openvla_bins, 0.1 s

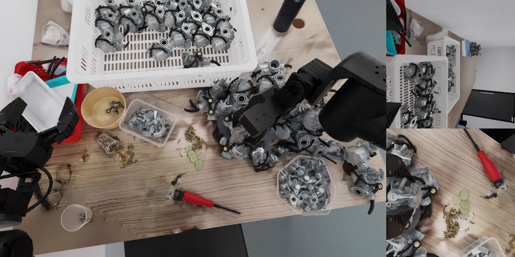R 143 7 628, -24 40 88, -60 -78 19, 44. L -342 -79 521, 0 -85 53, 100 -1 -1, 108. Camera 728, 0 -29 -96

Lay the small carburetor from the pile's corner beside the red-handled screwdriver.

120 129 112 128 128 124 0 128 128 128 128 128 128 255
